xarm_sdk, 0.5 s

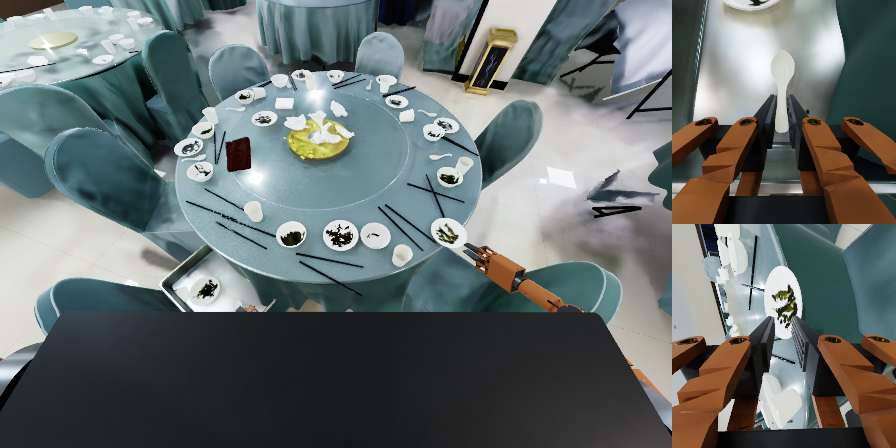R 428 -488 79, 81 23 -54, -52 -14 -84, 19. L 278 401 -262, 33 44 -84, 80 -60 0, 12. Base. Camera 58 -1 823, 54 -1 -84, 0 -100 1
right.set_servo_cartesian([427.8, -488.5, 78.9, -122.9, 0.2, -74.6])
right.set_gripper_position(217)
left.set_servo_cartesian([278.1, 401.4, -262.0, -179.8, -33.2, 52.7])
left.set_gripper_position(138)
base.move(0.0, 0.0, 0.0)

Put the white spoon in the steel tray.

right.set_servo_cartesian([427.8, -488.5, 78.9, -122.9, 0.1, -74.5])
right.set_gripper_position(239)
left.set_servo_cartesian([279.8, 398.6, -273.3, -180.3, -33.0, 52.9])
left.set_gripper_position(0)
